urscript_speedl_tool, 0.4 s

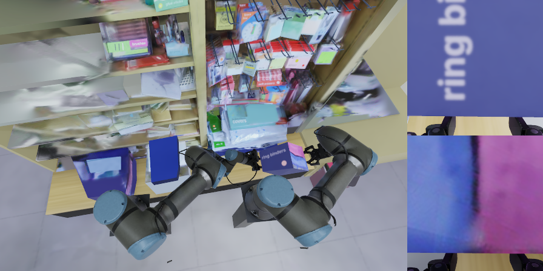R 665 1410 551, -79 61 -5, -9 -3 100, 60. L 378 1436 528, 79 61 3, 4 -1 -100, 60. Camera 1804, -2 88 47, 100 2 0

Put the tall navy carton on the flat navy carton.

speedl(in_tool([0.000, 0.000, -0.001, 0.00, 0.00, 0.00]), a=5) # right
rq_move(80) # right
speedl(in_tool([0.001, 0.000, 0.001, 0.00, 0.00, 0.00]), a=5) # left
rq_move(80) # left
